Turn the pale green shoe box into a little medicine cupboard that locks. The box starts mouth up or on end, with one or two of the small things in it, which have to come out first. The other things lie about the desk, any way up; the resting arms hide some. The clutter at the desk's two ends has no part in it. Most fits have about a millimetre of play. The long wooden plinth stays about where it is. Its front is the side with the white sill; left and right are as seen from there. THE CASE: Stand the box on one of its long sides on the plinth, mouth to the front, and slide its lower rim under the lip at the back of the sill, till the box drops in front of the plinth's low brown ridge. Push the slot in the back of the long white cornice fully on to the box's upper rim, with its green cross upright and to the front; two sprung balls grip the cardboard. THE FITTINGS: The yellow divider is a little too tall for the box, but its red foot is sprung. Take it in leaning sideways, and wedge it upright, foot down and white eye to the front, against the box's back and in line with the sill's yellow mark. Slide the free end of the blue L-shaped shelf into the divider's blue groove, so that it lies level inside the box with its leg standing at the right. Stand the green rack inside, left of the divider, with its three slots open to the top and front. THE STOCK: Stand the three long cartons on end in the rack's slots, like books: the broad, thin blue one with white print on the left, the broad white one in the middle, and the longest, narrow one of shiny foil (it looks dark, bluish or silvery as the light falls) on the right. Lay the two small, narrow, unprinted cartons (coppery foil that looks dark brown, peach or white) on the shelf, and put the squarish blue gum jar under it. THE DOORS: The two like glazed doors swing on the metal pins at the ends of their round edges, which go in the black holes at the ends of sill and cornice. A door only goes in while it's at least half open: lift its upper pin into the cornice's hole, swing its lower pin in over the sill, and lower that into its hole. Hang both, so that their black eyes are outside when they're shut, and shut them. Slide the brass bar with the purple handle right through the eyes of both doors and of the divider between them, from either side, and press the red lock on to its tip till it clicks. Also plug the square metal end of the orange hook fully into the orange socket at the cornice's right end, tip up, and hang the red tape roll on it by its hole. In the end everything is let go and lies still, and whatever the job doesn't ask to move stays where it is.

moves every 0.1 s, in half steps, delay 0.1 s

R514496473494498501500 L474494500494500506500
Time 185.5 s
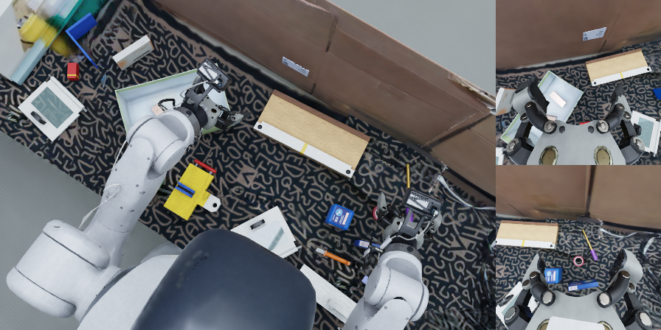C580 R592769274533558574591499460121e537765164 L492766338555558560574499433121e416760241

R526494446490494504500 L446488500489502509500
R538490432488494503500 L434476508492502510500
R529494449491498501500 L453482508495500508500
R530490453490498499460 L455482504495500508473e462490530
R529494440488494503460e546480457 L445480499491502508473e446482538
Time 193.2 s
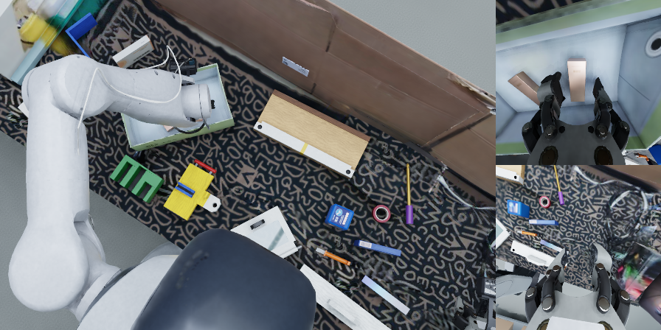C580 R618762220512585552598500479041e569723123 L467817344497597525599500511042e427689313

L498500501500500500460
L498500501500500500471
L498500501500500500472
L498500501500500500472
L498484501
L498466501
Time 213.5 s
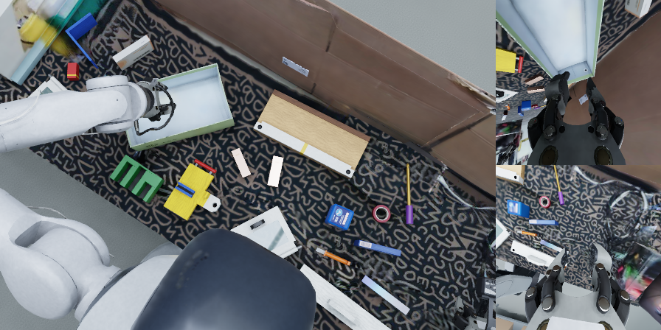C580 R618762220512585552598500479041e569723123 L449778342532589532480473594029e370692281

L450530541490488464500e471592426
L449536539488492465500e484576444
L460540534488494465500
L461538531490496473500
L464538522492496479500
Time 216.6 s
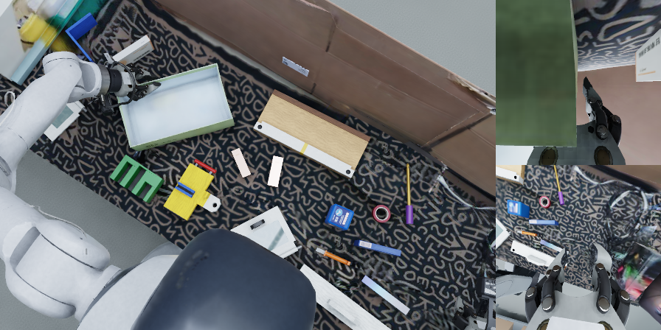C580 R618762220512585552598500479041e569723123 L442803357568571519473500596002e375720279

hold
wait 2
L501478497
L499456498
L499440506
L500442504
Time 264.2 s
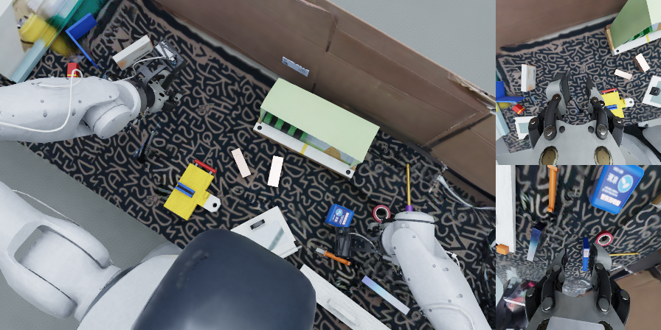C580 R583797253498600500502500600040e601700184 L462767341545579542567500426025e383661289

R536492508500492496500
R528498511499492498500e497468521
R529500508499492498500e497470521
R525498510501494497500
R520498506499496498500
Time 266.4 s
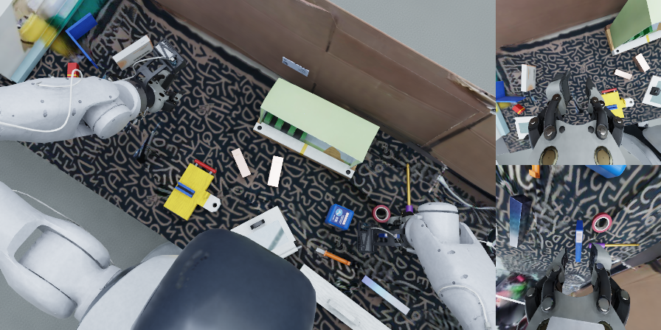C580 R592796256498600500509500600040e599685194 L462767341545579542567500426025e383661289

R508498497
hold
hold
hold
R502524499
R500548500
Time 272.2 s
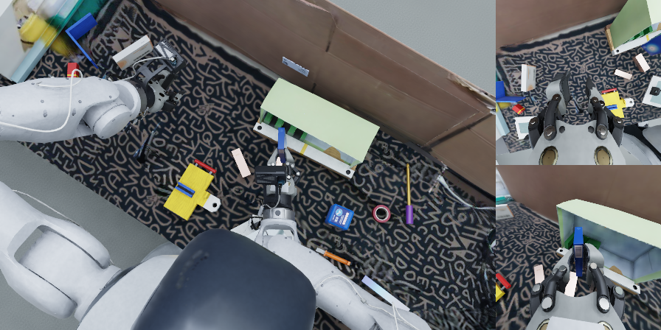C580 R519785310510510599599490491015e571748200 L462767341545579542567500426025e383661289

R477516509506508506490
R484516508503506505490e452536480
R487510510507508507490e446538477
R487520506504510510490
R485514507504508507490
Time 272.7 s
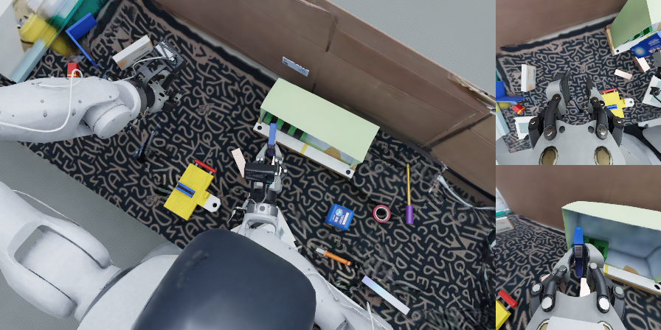C580 R516787313516505599599495485015e559756198 L462767341545579542567500426025e383661289

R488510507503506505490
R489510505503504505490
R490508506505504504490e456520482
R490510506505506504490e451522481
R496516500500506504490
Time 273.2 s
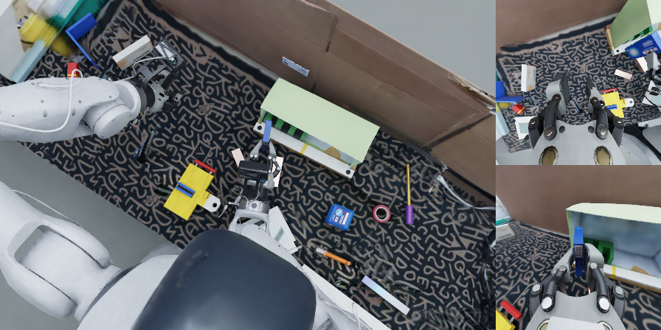C580 R513788315520500598598500480015e550760197 L462767341545579542567500426025e383661289

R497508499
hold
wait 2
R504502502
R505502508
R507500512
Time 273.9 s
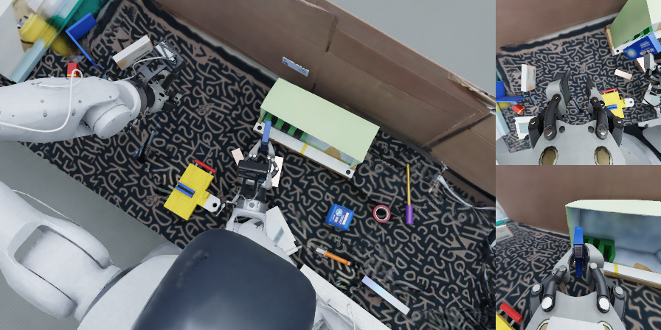C580 R513789315520500598598500480015e547761197 L462767341545579542567500426025e383661289

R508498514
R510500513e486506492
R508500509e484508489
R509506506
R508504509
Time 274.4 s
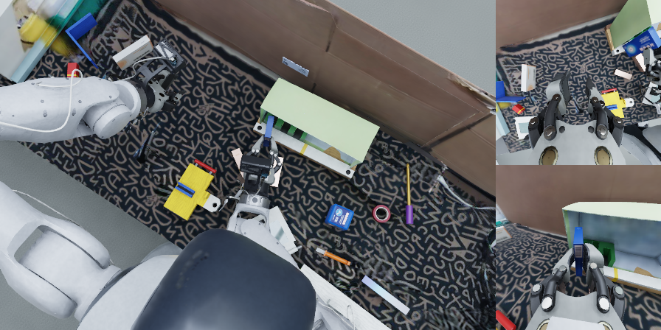C580 R514789318520500598598500480015e544762196 L462767341545579542567500426025e383661289

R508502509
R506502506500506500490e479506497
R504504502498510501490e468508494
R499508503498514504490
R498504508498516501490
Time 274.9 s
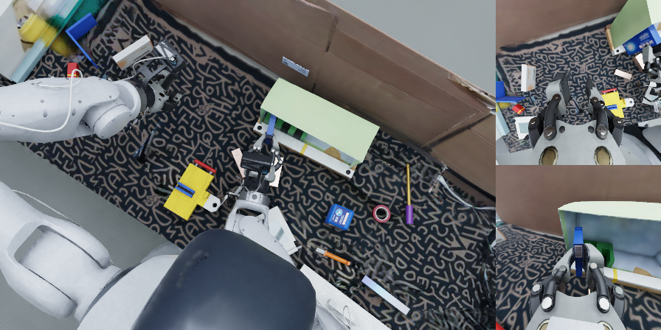C580 R516789320526501596596500474015e539762197 L462767341545579542567500426025e383661289

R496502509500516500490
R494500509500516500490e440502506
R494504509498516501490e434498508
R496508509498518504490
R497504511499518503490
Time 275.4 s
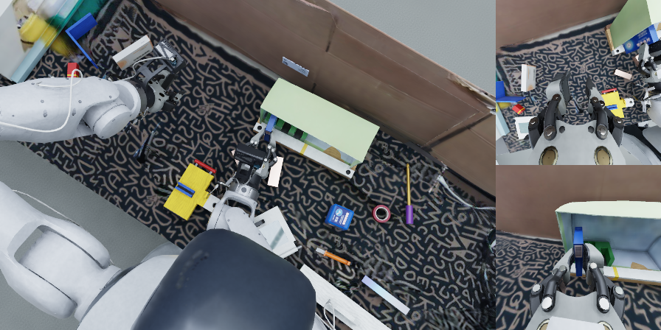C580 R515789322542500591591500458015e526761200 L462767341545579542567500426025e383661289

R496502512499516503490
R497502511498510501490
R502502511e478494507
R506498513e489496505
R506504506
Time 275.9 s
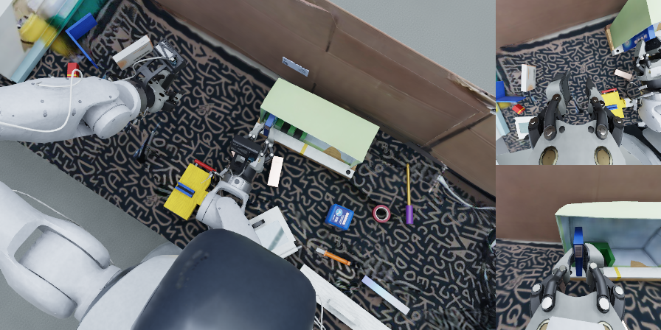C580 R516789325547501588588500453015e519759204 L462767341545579542567500426025e383661289

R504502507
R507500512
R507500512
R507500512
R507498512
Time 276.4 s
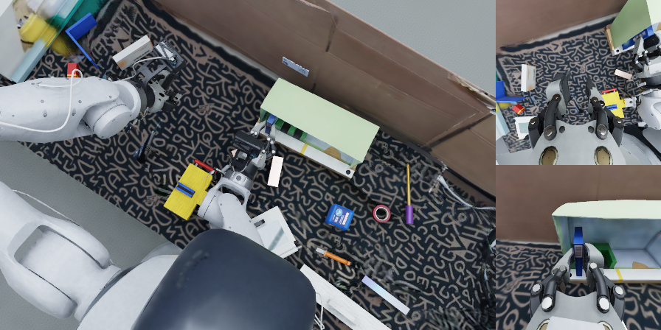C580 R517790327547501588588500453015e519758206 L462767341545579542567500426025e383661289

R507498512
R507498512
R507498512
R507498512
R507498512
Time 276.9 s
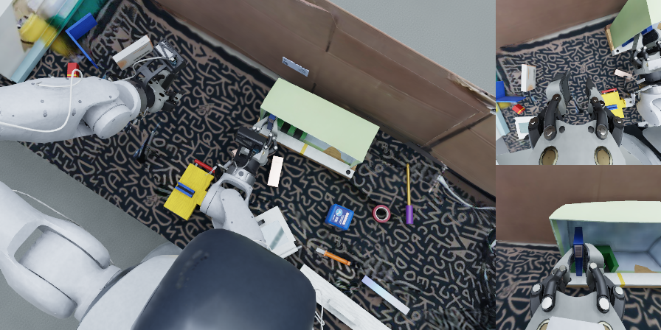C580 R518790330547501588588500453015e519757209 L462767341545579542567500426025e383661289

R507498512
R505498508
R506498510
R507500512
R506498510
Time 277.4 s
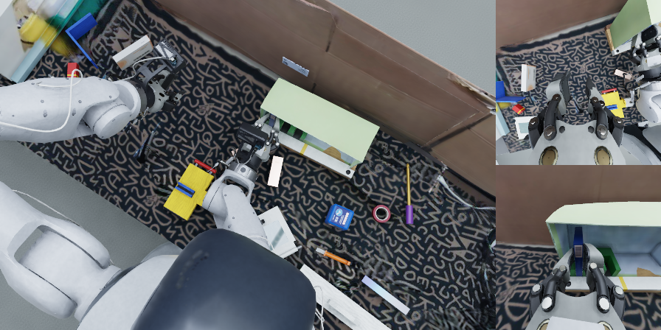C580 R519790332547501588588500453015e518756211 L462767341545579542567500426025e383661289

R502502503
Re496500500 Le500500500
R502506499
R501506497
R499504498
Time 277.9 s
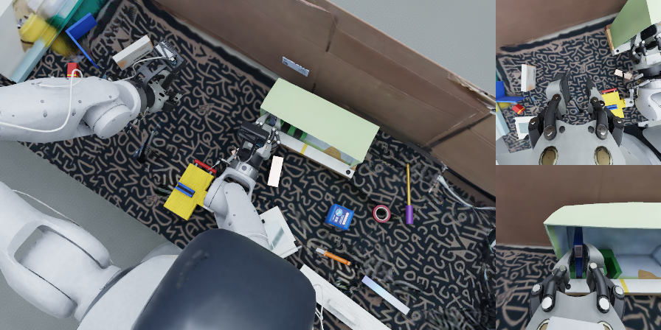C580 R520790333547501588588500453015e518755212 L462767341545579542567500426025e383661289

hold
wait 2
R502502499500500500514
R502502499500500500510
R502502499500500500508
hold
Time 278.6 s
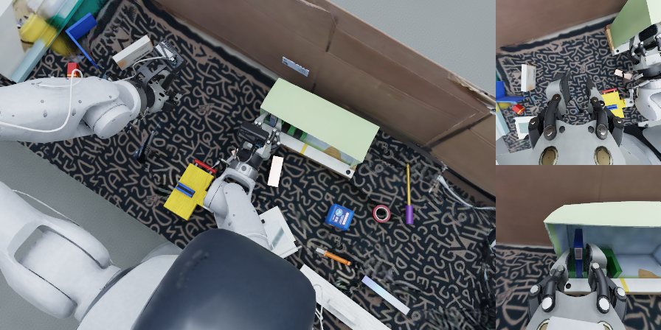C580 R519790333547501588588500453024e518756211 L462767341545579542567500426025e383661289

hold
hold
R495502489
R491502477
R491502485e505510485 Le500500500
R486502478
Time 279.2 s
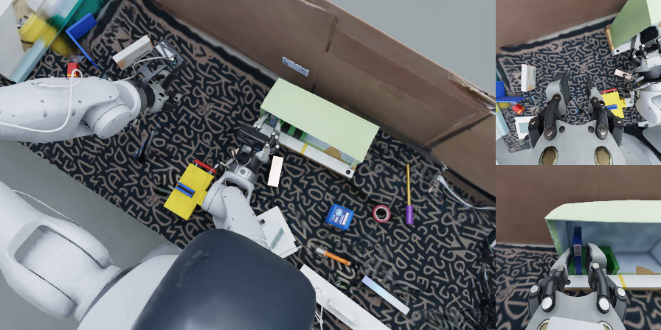C580 R518791329548501588588500452024e518757208 L462767341545579542567500426025e383661289

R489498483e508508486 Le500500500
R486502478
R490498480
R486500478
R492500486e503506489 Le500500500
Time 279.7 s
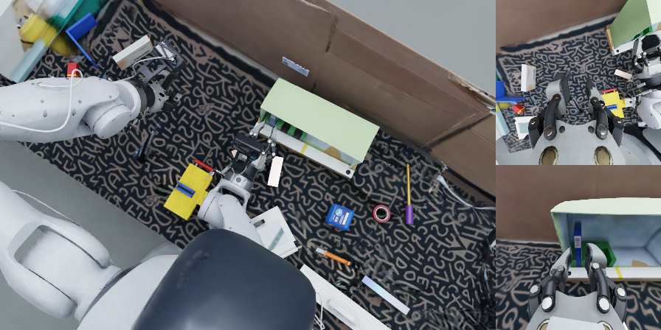C580 R516790325548501588588500452024e519759205 L462767341545579542567500426025e383661289

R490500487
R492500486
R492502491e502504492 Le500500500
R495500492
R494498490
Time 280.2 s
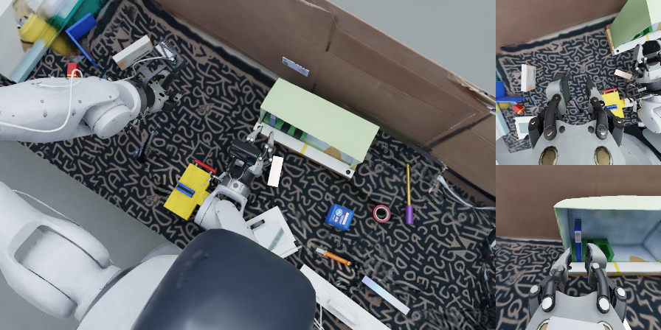C580 R514790322548501588588500452024e519760202 L462767341545579542567500426025e383661289

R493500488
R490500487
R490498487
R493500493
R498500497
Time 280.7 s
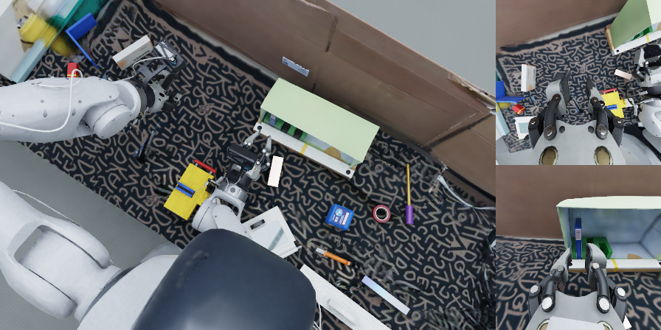C580 R513790319547501588588500452024e520761200 L462767341545579542567500426025e382661289

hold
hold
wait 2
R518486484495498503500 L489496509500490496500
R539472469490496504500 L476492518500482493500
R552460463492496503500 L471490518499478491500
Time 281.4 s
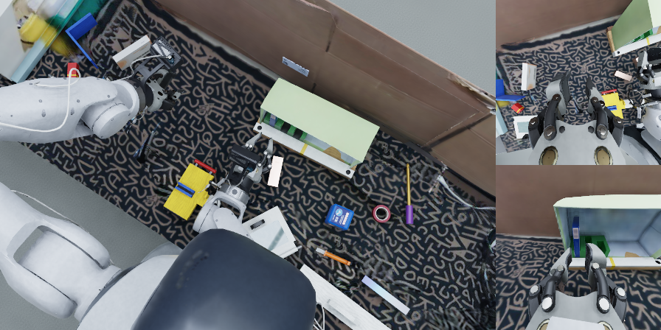C580 R517787316546506589589499454024e526763195 L458766343544577545573498432025e381661287

R540474470493500504500 L481492512500484493500
R542478469492500505500 L479498515497486492500
R549474465489498505500e544506449 L468502520495482489500
R560466460490498504500 L460502527497480488500
R543478471493500504500 L474502519497486492500
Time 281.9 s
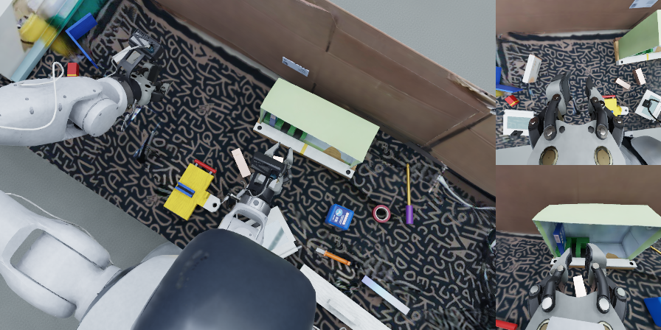C580 R528781307544517588590499456024e538765182 L452766348544575550582489444025e378662285

R544478473492498503500e521500459 L469510522494492490509
R550476467489496505500e521498447 L457520529491492485509
R564478455488500507500 L441526537489488486506
R544484468492500503500 L461518524492492491500
R543484471492498503500e504496457 L458526524492502495507
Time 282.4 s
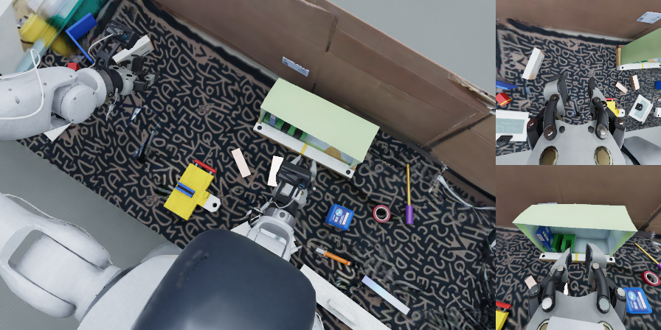C580 R539776300542525587590498457024e545764173 L443770353548574548584477450034e376665284

R551486464489498505500e500496446 L455536526489510493507
R565484453487502506500 L438546534490508495500
R544488468490500504500 L458530524492504495500e495532510
R545488470492498503500e507492465 L463530523496510500506e495538508
R552492463487496506500e509488457 L462534526498520504506
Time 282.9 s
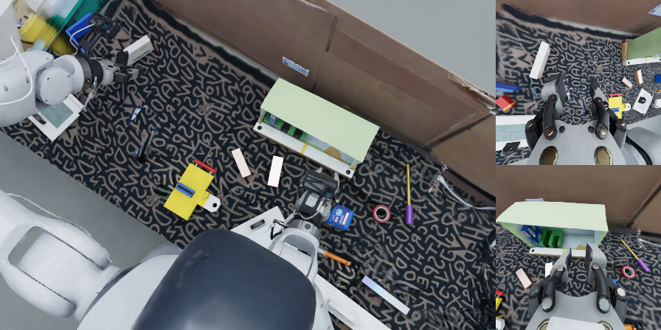C580 R551774290537538585592498461024e550762162 L432779359557575534575469442045e373677285

R566490454485500507500 L452542532499518506500
R547488469492500503500 L468526524499510503500
R545490470492500503500 L473520524503510505500
R550496459487498506500 L471524525506516510500
R564490455488498503500 L470524531507514507500
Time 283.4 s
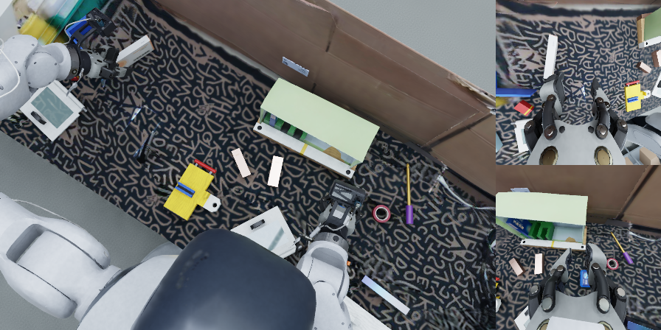C580 R564772281533549581593499463024e556757154 L422788364554580526568476431046e370695283

R547492469491498501500 L484510524505510504500
R547494469491498501500 L484508524507508507500
R553496460486498504500 L476516522508512514500
R566492454486500504500e525472468 L473522521508514514500
R547490469491500501500e512482478 L483514515505508508500
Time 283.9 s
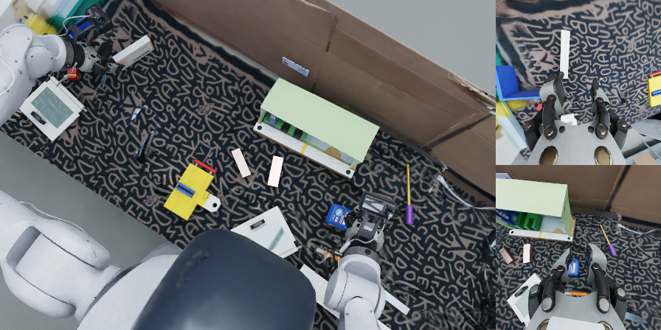C580 R576771271529558576594499465024e564750147 L416792369549583525562487422046e371707282

R547494469491500501500 L482512513506506510500
R551496461489496505500 L476514515511508517500
R566492454486498504500 L475518516511510517500
R548494468489500502500 L485512509507506512500
R549492469491500501500 L496504505
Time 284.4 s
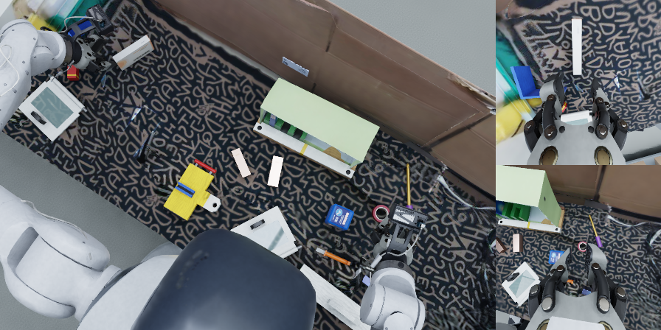C580 R586770263526566571594499467024e568745142 L411795373541587529558500418046e373709282

R554494462489498505500
R566490459488500503500
R549492469489500502500
R541492475491500501500
R535494476492500503500
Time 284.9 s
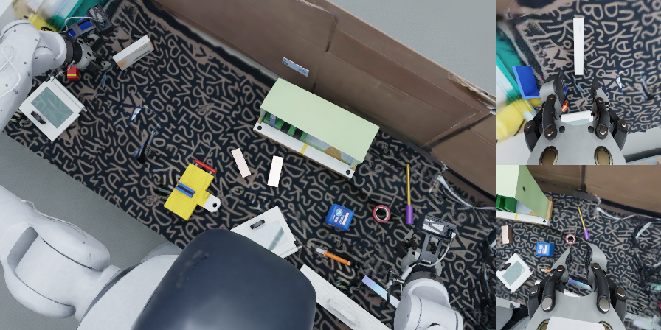C580 R597769255521574564595500469024e572740139 L411795373541587529558500418046e373709282

R535492476492500503500
R528494480494500501500
R524494485
R517498489497500502500
R514498492
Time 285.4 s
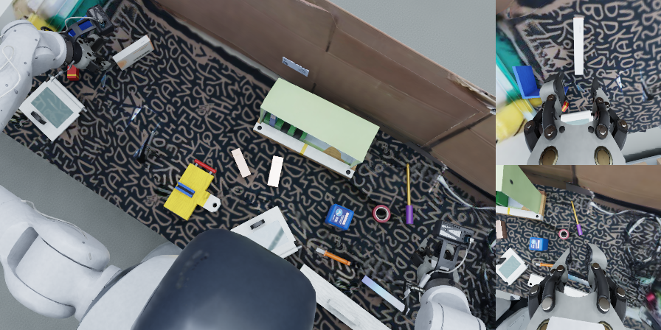C580 R603768250519577561595500470024e573737138 L411795373541587529558500418046e373709283

R515494493497500499500
R514494492
R515494493498500501500
R512498493e511484495
R508496497e510484496
